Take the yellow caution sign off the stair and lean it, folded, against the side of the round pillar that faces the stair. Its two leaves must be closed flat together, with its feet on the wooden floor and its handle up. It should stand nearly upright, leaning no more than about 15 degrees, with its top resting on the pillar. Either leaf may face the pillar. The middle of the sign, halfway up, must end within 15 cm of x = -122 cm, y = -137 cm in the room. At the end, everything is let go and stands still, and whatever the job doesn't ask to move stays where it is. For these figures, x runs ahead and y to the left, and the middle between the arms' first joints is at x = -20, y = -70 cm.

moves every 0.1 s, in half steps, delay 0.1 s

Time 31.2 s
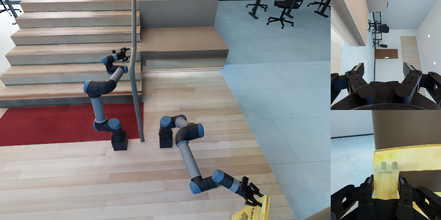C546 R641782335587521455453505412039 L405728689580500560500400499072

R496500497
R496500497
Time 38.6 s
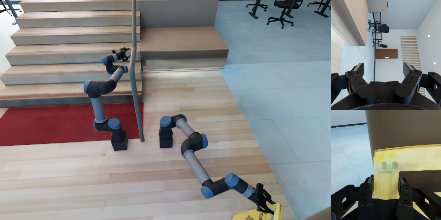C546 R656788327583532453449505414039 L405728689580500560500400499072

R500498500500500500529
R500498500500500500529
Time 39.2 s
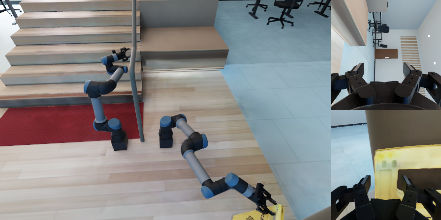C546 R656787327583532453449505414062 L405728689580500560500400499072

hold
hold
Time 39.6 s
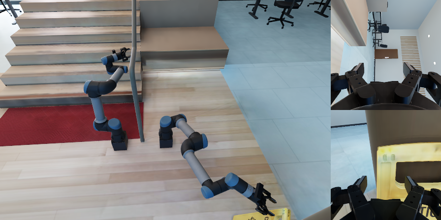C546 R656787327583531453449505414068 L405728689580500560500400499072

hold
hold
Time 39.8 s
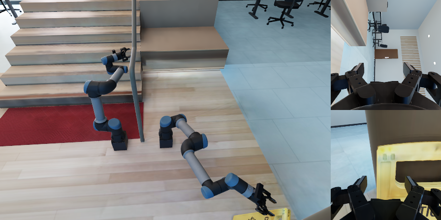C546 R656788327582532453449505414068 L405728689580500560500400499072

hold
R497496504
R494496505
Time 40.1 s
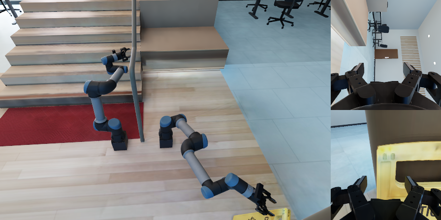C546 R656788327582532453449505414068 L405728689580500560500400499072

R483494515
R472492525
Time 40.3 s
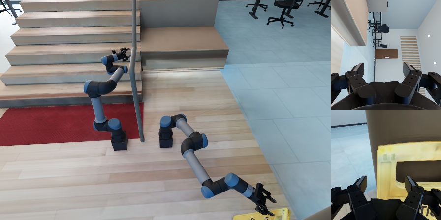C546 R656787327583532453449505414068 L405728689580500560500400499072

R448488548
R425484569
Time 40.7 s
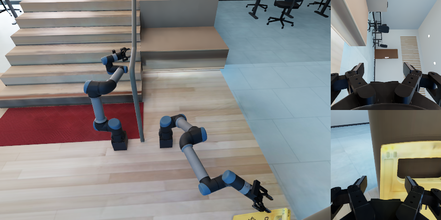C546 R650786333583532453449505414068 L405728689580500560500400499072

R376474614
R373474617
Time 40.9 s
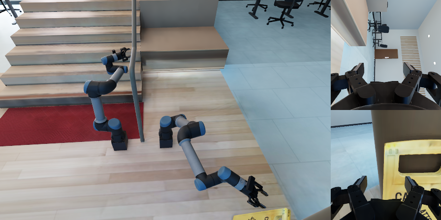C546 R643784340583532453449505414068 L405728689580500560500400499072

R384476608
R395478598
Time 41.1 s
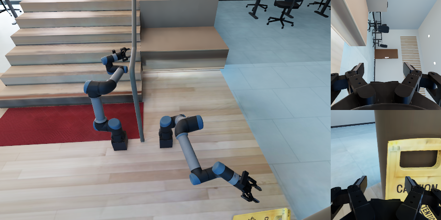C546 R636782347583532453449505414068 L405728689580500560500400499072

R414482579
R429486565
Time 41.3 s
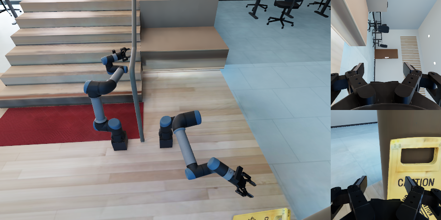C546 R630781352583532453449505414068 L405728689580500560500400499072

R452492542
R468496525
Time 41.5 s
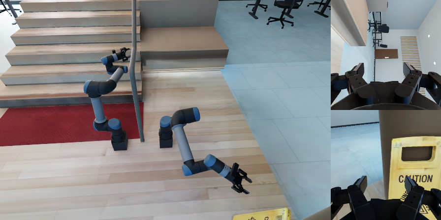C546 R627780355583532453449505414068 L405728689580500560500400499072

R481498512
R491500504
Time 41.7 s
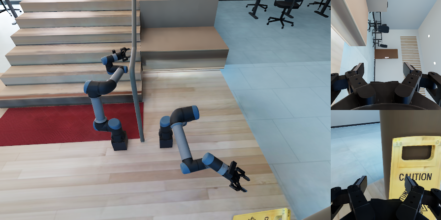C546 R625780357583532453449505414068 L405728689580500560500400499072

R494500501
hold
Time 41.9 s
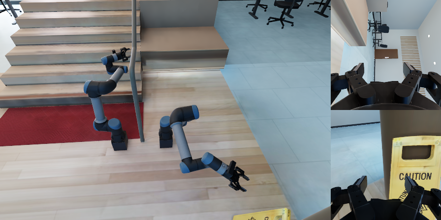C546 R624780358583532453449505414068 L405728689580500560500400499072

hold
hold
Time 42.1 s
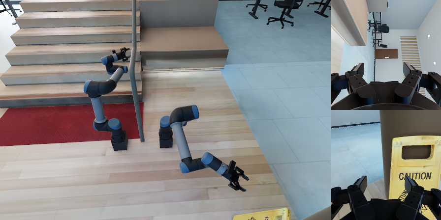C546 R624780358583532453449505414068 L405728689580500560500400499072

hold
hold
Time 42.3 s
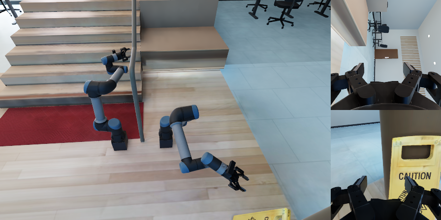C546 R623780358583532453449505414068 L405728689580500560500400499072

hold
hold
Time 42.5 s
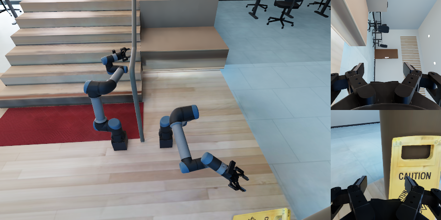C546 R623780358583532453449505414068 L405728689580500560500400499072

hold
hold
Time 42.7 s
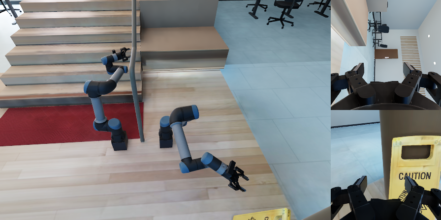C546 R623780358583532453449505414068 L405728689580500560500400499072

hold
hold
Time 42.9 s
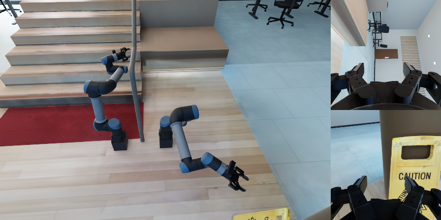C546 R623780358583532453449505414068 L405728689580500560500400499072

hold
hold
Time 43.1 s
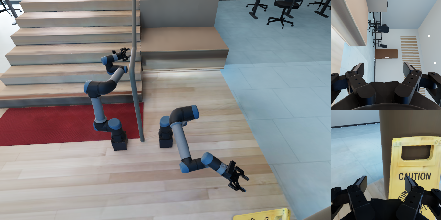C546 R623780358583531453449504414068 L405728689580500560500400499072

hold
hold
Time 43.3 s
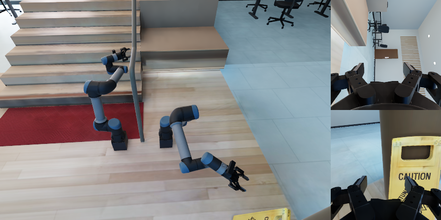C546 R624780358583531453449504414068 L405728689580500560500400499072

done
